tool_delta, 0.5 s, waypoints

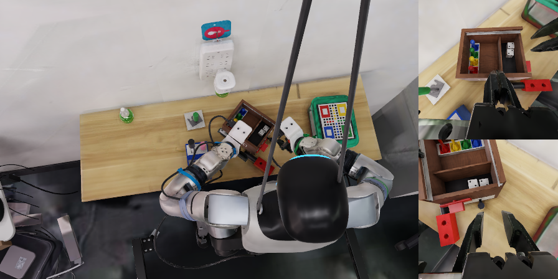R 236 1164 330, -38 82 43, 75 0 66, 29. L 104 1134 326, 46 69 57, 78 0 -63, 0. Camera 1220, 0 96 27, 100 0 0

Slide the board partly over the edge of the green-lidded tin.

R508642442473492545501 L492502500499497499500
